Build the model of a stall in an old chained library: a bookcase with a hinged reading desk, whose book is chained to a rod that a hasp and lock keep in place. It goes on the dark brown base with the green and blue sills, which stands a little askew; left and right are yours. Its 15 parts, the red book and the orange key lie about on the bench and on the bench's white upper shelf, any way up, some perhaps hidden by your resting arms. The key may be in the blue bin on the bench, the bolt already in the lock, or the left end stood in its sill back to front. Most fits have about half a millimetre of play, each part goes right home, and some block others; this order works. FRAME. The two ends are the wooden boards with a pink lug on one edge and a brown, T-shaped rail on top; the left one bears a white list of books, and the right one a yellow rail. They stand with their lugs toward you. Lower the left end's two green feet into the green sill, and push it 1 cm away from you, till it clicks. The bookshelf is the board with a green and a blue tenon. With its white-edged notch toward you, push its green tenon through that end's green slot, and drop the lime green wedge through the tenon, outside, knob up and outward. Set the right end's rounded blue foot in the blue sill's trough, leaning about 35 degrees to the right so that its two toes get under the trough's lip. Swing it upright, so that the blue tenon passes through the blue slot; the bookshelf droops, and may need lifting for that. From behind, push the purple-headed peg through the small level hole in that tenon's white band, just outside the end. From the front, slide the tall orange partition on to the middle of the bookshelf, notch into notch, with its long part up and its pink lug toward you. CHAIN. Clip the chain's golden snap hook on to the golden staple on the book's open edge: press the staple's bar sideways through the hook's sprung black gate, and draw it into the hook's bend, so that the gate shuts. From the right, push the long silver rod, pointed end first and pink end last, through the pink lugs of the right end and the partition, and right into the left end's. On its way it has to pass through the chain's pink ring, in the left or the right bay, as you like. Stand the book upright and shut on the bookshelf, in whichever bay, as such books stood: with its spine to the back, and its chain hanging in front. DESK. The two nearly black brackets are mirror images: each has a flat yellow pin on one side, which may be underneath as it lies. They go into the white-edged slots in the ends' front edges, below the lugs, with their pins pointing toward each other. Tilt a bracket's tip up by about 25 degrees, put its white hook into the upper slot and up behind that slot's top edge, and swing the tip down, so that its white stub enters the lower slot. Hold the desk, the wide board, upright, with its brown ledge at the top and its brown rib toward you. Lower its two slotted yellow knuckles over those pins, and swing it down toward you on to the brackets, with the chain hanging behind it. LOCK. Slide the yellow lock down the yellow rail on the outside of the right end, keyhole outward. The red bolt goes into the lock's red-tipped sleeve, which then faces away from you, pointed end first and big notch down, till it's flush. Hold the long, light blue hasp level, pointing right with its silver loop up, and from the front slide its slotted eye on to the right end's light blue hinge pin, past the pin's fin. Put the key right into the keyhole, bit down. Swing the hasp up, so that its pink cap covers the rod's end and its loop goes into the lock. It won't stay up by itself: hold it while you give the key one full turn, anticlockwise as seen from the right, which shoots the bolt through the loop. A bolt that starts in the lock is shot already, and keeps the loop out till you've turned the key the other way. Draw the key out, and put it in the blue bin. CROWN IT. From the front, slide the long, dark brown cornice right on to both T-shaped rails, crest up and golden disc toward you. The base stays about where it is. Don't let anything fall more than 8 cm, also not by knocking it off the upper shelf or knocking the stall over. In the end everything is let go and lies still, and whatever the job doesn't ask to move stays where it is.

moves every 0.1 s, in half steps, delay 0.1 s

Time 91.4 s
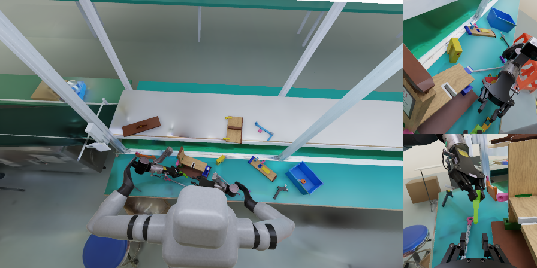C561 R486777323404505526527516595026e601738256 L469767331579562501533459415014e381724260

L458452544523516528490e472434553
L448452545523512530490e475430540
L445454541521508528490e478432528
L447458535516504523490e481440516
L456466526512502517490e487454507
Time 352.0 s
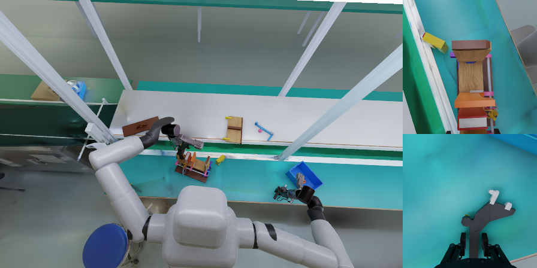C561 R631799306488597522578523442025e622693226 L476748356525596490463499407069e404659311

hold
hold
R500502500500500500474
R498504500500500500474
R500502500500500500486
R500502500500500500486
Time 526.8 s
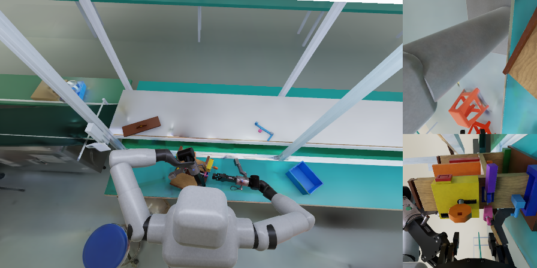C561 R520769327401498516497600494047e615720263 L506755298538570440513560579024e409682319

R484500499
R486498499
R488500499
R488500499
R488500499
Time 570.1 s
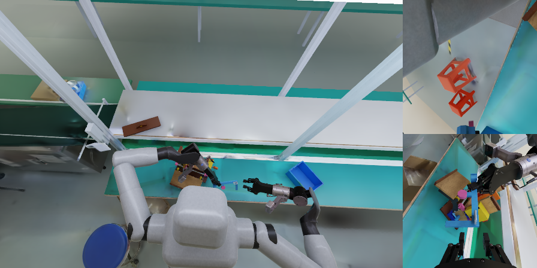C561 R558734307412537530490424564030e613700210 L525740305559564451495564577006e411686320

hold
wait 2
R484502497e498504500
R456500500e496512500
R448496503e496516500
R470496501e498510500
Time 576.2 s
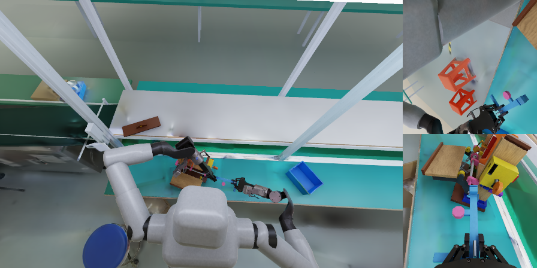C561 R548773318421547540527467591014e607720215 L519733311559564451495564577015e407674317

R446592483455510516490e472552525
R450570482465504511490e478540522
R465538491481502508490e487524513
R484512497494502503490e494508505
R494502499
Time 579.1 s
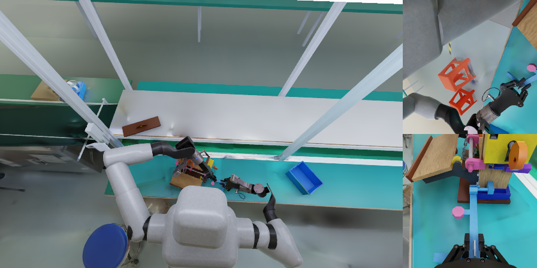C561 R534791322420551531536499593014e600736226 L519733311559564451495564577015e407674317

R503500508
R503500508
R502500504
hold
hold
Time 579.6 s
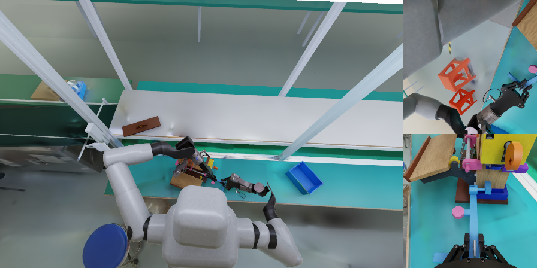C561 R534791324420551531536499593014e600736227 L519733311559564451495564577015e407674317

hold
R500500504
R503500508
R503500508
R503502508
R503502508
R503502506
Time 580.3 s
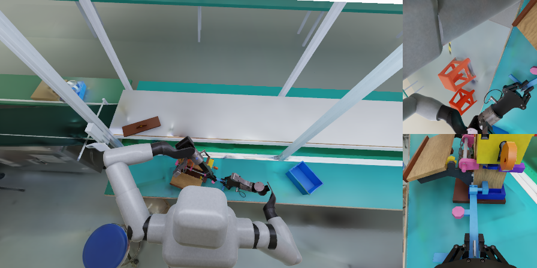C561 R535791325420551531536500593014e600736229 L519733311559564451495564577015e407674317

R500500504
R500500504
R500502504
R500502504
R501502506500498502490
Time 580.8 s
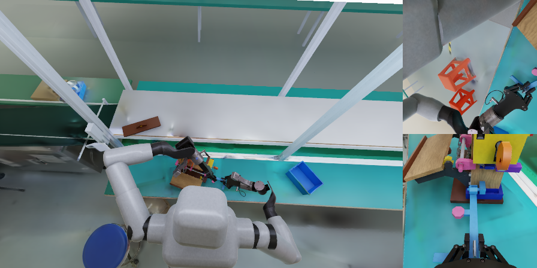C561 R535791326420551531536499593014e600737230 L519733311559564451495564577015e407674317

R503502506
R503502508
R501500506
R500500504
hold
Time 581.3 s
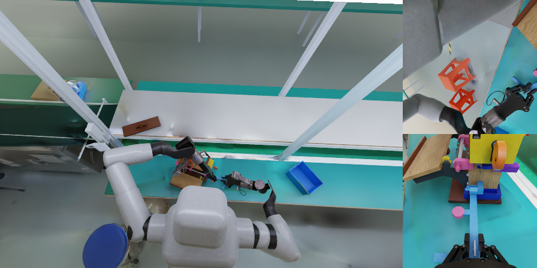C561 R536791328419550530535500594014e600737231 L519733311559564451495564577015e407674317

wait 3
R500492500497502488490
R500482498494502478490
R500474498494500476490
R500472498494500476490
R498472500494498474490
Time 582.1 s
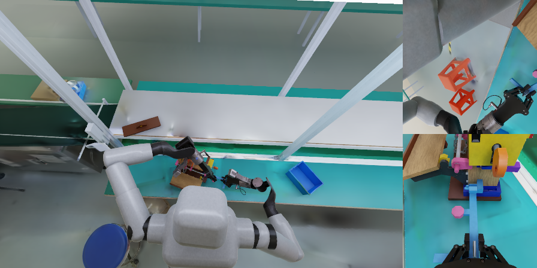C561 R536789327427563529537500593014e603735233 L519733311559564451495564577015e407674317

R496472502492498475490
R496472502492498475490
R494472503494496474490
R492472505494496476490
R492474505492498477490
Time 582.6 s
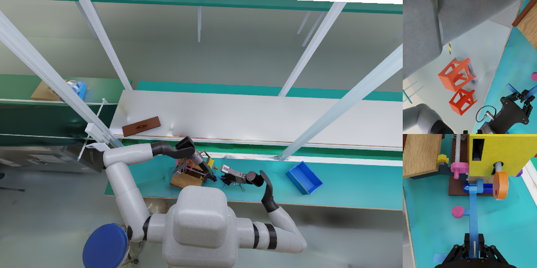C561 R535783327444580522537500593014e607732242 L519733311559564451495564577015e407674317

R490474505492498475490
R488474505494498474490
R487474507494498476490
R487474507494496476490e510462595
R487476509494492480490e484496572
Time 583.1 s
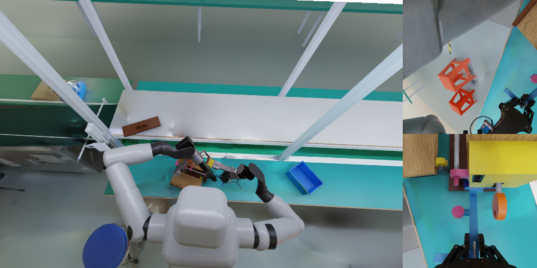C561 R533777328464592514537500593014e609730259 L519733311559564451495564577015e407674317

R493484507499492490490
R492492503
R496496500
R498496500
R498496500
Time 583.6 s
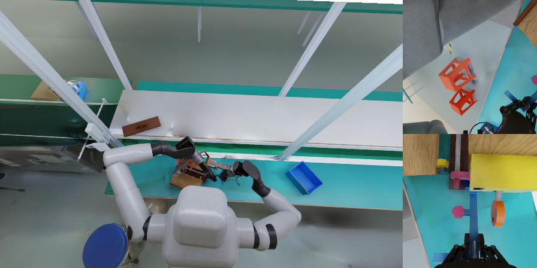C561 R533775329470595512534499594014e607729267 L519733311559564451495564577015e407674317

R498496500
R498496500
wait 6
L496510498498490500513
L494520495496482500513
L492530495494478501508
L495528488492478501500
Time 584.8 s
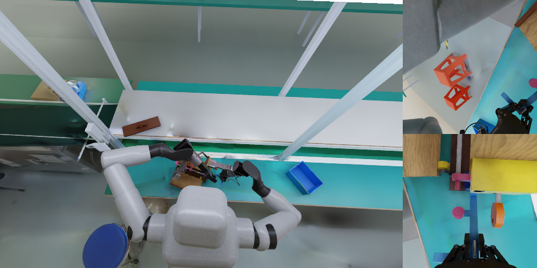C561 R532775329469594512533499594014e607729267 L519736311563564456488564576026e404675316

R502504500 L495528488490480503500e479504488
L499526492490480503500e487502491
L502528498492480503500
L504526500492480503500
L502516496494488501500
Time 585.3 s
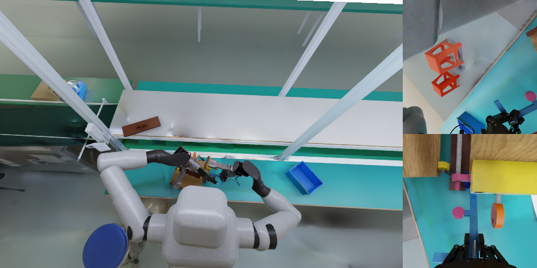C561 R532775329469594512533499594014e607729267 L519743311570563465472568568026e400677313

L501516494494488501500
L506524497492480503500
L506528495492478505500
L506528495492480503500
L506526495492480503500
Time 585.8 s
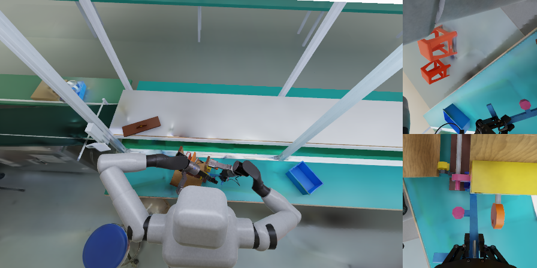C561 R532775329469594512534499594014e607729267 L521748312574563475460570559026e399680313

L506524495492480503500
L503514492494488501500
L501514494494490501500
L504516498494486503500
L506516495492486503500
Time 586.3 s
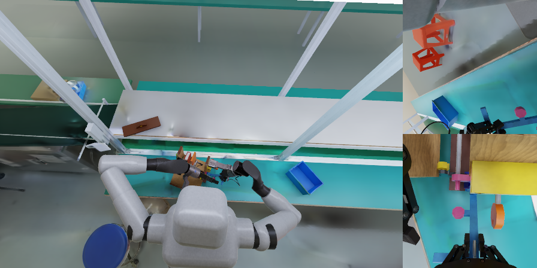C561 R532775329469594512534499594014e607729267 L522753313575564484450571549026e399682313

L505514492494488501500
L503512492496490500500
L503512492494492503500
L504510496494492503500
L505510494496492500500
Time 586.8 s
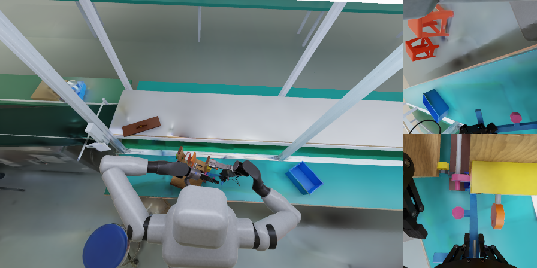C561 R532775329469594512534499594014e607729267 L523757314575565490444572541026e399684313

L503510492496492500500
L503510492494494501500
L503508494496494500500
L504508496496494502500
L503508492496494500500
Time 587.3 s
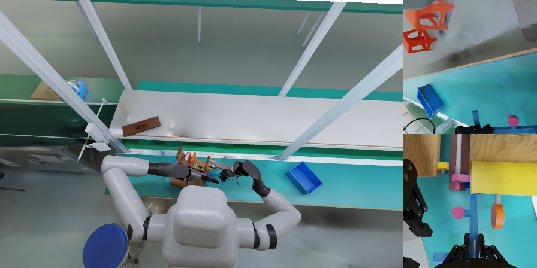C561 R532775329469594512534499594014e607729267 L523759314575566494440572535026e400686314

L503508494496494500500
L501510492496494502500
L503508494496492500500
L503508492494492501500
L501510492494494503500
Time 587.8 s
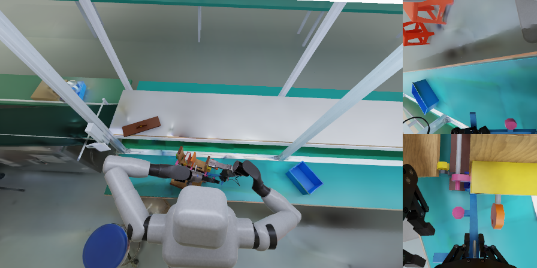C561 R532775329469594512534499594014e607729267 L524761314575567499437572529026e401688314

L501506492
L501500492
L501500494
L501500494
L501500494
L502500496
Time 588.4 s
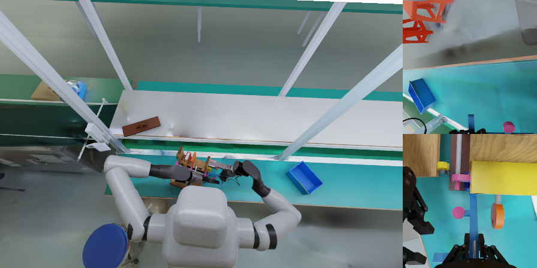C561 R532775329469594512534499594014e607729267 L524762314574567499435571527026e401688314

hold
R496498498502504502506
R494494499504506504500
R492492499503504506500
R492490501503500508500
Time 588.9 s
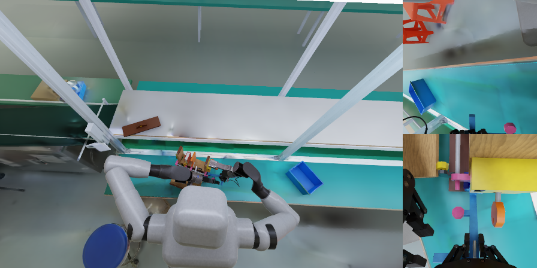C561 R532775329468594514536498593014e606731264 L524762313574567499435572527026e401688314

R492488503505498508500
R492488503505500508500e511490491
R494490503503500506500e514486497
R498494502
R498494500
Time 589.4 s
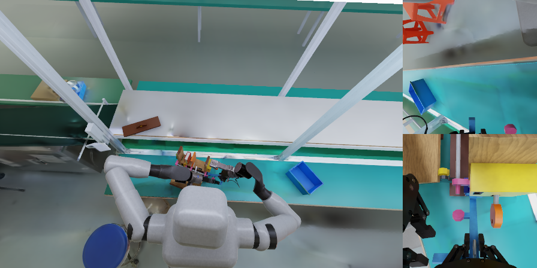C561 R531774329464592516537499593014e607731262 L524762313574567499435572527026e401688314

R498496500
R498496500
R500496500
R500496500
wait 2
L506506499
L512510499502498500500
L512512501
L510514499
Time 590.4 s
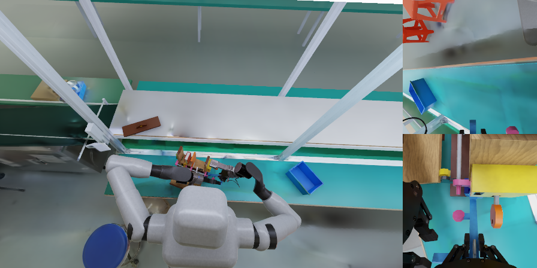C561 R531773329463592516536498593014e607731262 L526763313574567499436572526026e403689315

L508512501502500502500
L508510501
L506508503
L504508504
L504508504
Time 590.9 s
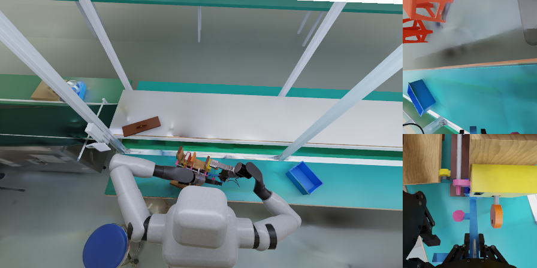C561 R531773329463592516536498593014e607731262 L528765313574567500435571527026e406691317

L506508501502498502500
L506508501
L506508499
L504508504
L504508504
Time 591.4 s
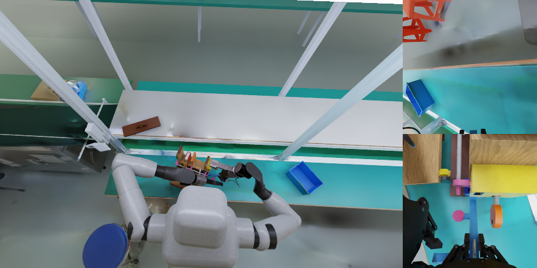C561 R531773329463592516536498593014e607731262 L530767312574568501435571527026e408692318

L504508504502500502500
L506508501
L506508501
L504508502
L502506504
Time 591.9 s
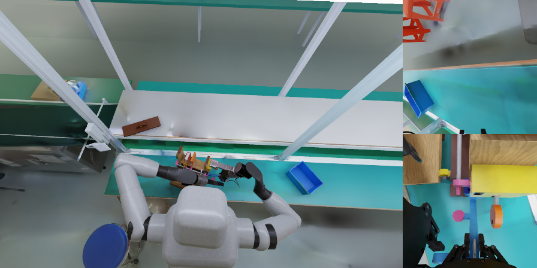C561 R531773329463592516536498593014e607731262 L531769312573568501434570528026e410693319

L500504504
L500502504
hold
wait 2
L502504502502498500473
L504504502502498500473
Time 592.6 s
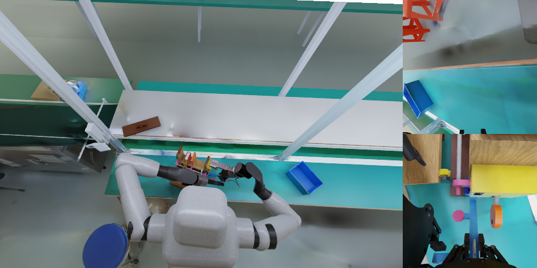C561 R531773329463592516536498593014e607731262 L532769313573568502434570528021e410693319

L502504496500500500485
L500502496500502500489
L500502498500502500489
L500500498500500500489
hold
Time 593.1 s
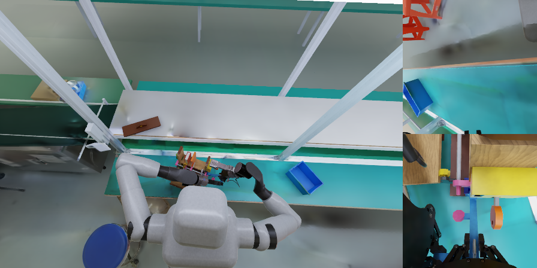C561 R531773329463592516536498593014e607731262 L532770313573568503434570528011e411694319

hold
hold
R498498500500500500514
R498498500500500500509
R498500500500500500505
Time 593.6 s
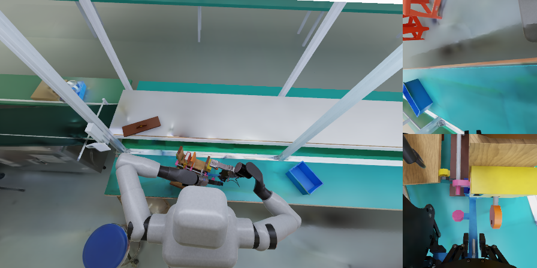C561 R531773329463592516536498593020e607731263 L532770313573568503434570528011e411694319

Re506490505
Re506490505
R504502500
hold
hold
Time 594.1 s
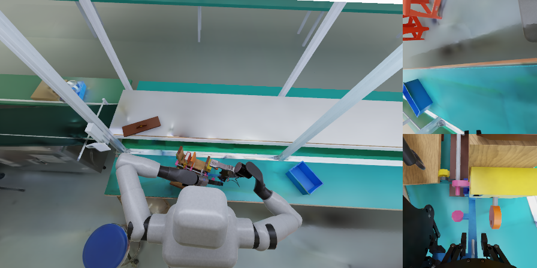C561 R531773329463592516536498593023e608730263 L532770313573568503434570528011e411694319

hold
hold
hold
hold
R504490498500500500520
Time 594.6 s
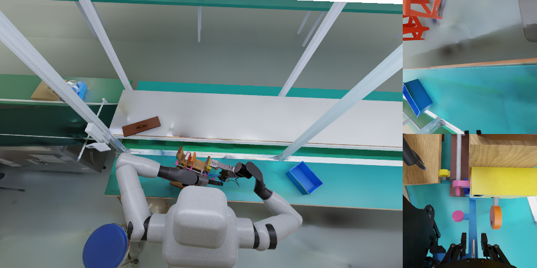C561 R531773329463592516536498593023e609729263 L532770313573568503434570528011e411694319

R508478495500500500520
R510470497500500500513
R512470499e520470504
R510474499e520472502
R518476500498504502500
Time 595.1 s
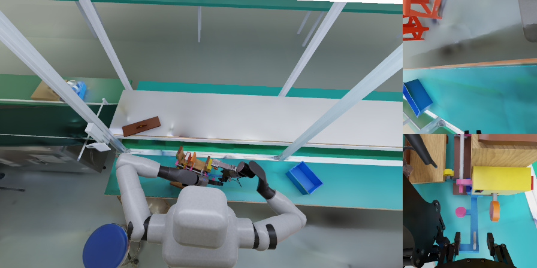C561 R533768328463592515536499593043e611726263 L532770313573568503434570528011e411694319

R516476497491506511500
R518478498489506513500
R518484502485510517500e519476484
R518488504482512524500e519476482
R523494510482514524500
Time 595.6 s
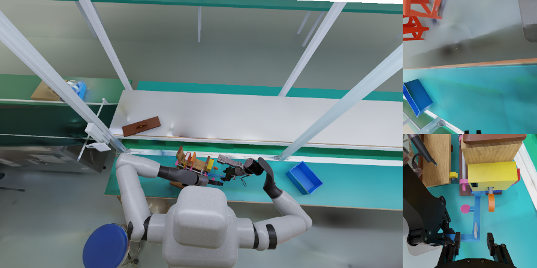C561 R535762327451587508540514591043e614722261 L532770313573568503434570528011e411694319

R517498509482516524500
R513500507480516526500
R510500505480516526500e507492485
R510500505480516526500e511486485
R517502507480516522500
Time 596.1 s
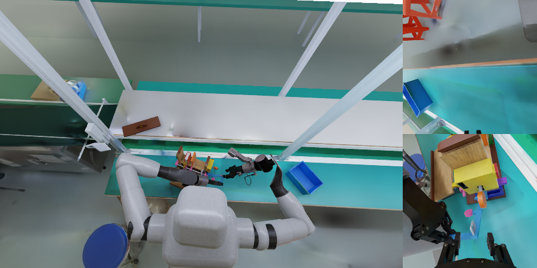C561 R538760328432574501545540580043e615722256 L532770313573568503434570528011e411694319

R512500505480518524500
R506498503480518526500
R506500503480518524500e505494486
R504498504480518524500e509486487
R510504501480518522500
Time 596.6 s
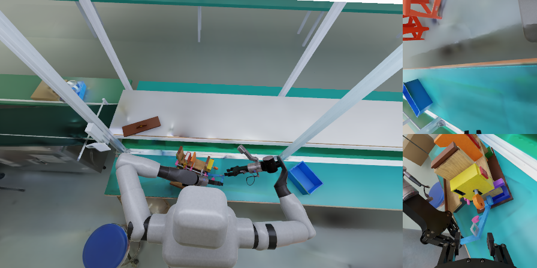C561 R540759330417556501544563564043e615722253 L532770313573568503434570528011e411694319

R506504499480518524500
R506502501480518524500
R506500503480518524500e505494488
R504500504480518524500e507488489
R508510499480516520500
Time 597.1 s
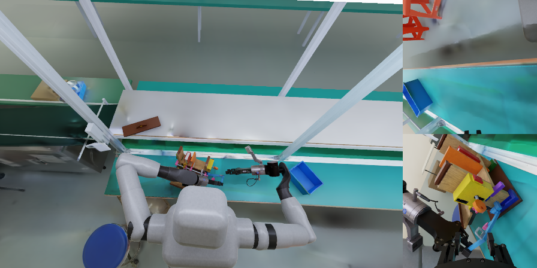C561 R541758331407537507536582544043e615724249 L532770313573568503434570528011e411694319

R504508500480516522500
R502504504480518524500
R500506504480518526500e499502486
R496510504480518526500e503496490
R494520503481514518500
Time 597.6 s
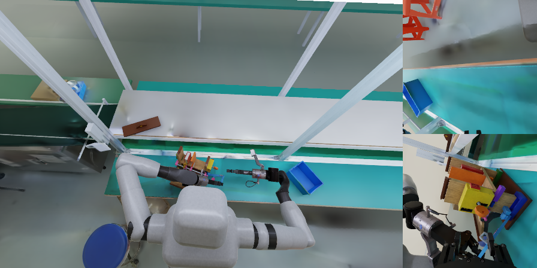C561 R542758332403517517521595524043e613726245 L532770313573568503434570528011e411694319

R490516503487512513500
R488510505489512513500
R492506505493510511500e506492499
R492508503495508508500e512484505
R492514499492504505500
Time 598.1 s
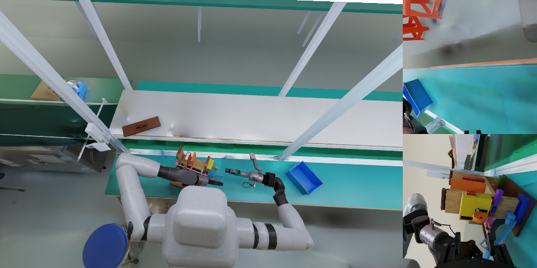C561 R540761334404508526511599512043e612727243 L532770313573568503434570528011e411694319

R490508499495504506500
R492504501495504506500
R492506501495504506500e504494502
R492506501497504506500e506492503
R494506501496504504500
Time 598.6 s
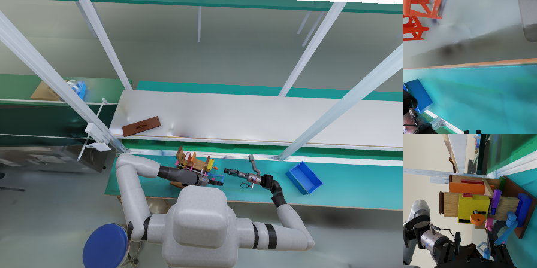C561 R538762334405504530506600507043e612727243 L532770313573568503434570528011e411694319

R496504500496504504500
R496504498
R494504501496502504500
R494504501496504504500
R494506499496504504500e504494502
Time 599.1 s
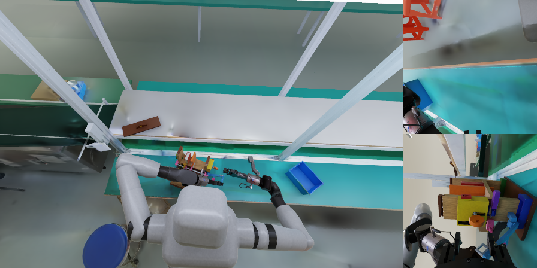C561 R537763335405502532503600504043e612727243 L532770313573568503434570528011e411694319

R494504499e506492503
R494504499496502502500
R496502502496504504500
R494504499
R494504499498502504500
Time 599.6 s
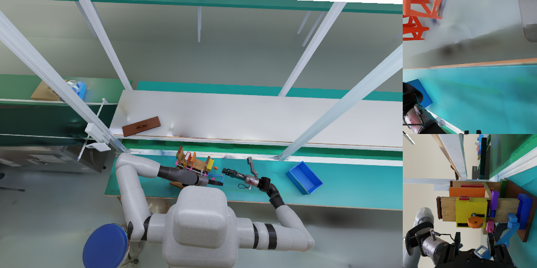C561 R536764335406500535500600501043e612727243 L532770313573568503434570528011e411694319

R496502498
hold
hold
hold
L494492503493500491490
L487482507488500481490
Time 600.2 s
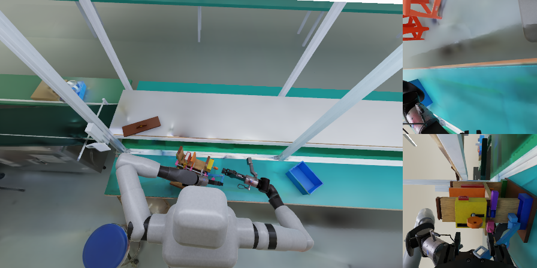C561 R535765335407499536499600501043e612727243 L532769313574567502435571527012e410694319

L487482509490500483490
L485484507492500483490
L483482508492500479490
L485486507492500481490
L483488508492500481490
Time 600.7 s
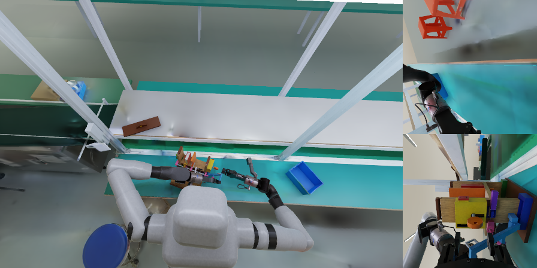C561 R535765334407499536499600501043e612727243 L528765315585553497449583521012e400695313

L479486508490500479490
L483488508492500483490
L481490508492500483490
L479488508490500479490
L481490508492498481490
